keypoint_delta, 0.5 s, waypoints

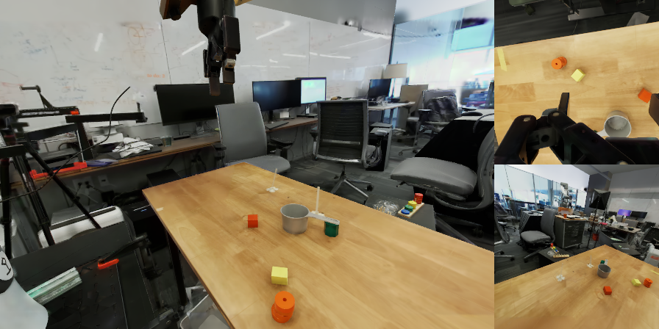R -51 -15 455, 0 97 -25, -46 22 86, 80. Camera 403, -2 31 95, 100 6 0

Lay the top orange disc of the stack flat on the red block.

R568682373504516525499494537
